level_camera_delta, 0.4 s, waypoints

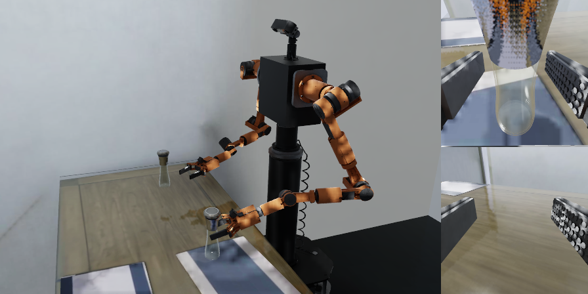R -173 830 1882, -73 10 -68, -68 0 73, 71. L -37 846 1383, -92 35 -16, -17 0 99, 61. Camera 956, 0 34 94, 100 0 0

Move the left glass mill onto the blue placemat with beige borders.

R501502501499499501501 L508500502500500500511
